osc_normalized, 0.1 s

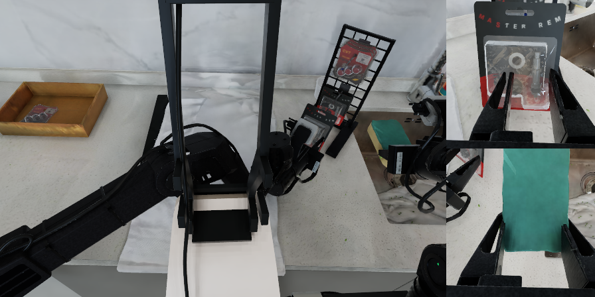R 214 -340 177, 74 -5 -67, -4 -100 3, 46. L 348 -237 81, 75 -65 -7, -66 -76 1, 32. Camera -110 12 579, 65 -4 -76, -4 -100 2

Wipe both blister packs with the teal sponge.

[0.000, 0.000, 0.000, 0.000, 0.000, 0.000, 0.99, 0.000, 0.000, 0.000, 0.000, 0.000, 0.000, 1.00]
